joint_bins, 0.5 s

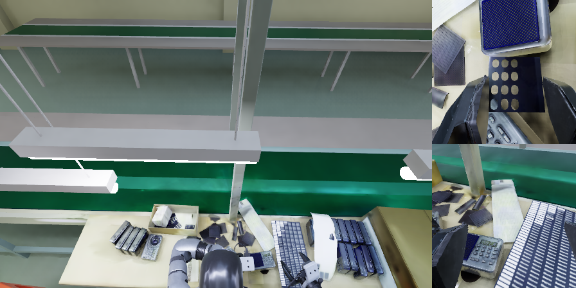R joints 15 -16 -71 -41 24 49 81, 168 -273 157, 88 40 -27, 41 -91 -3, 80. L joints -74 21 -68 -28 -95 72 53, 177 -90 49, 29 -54 -79, -95 -8 -30, 43. Camera -96 22 1073, 69 2 -72, 3 -100 0

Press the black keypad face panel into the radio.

128 128 128 128 128 128 128 255 133 137 140 142 166 102 58 129
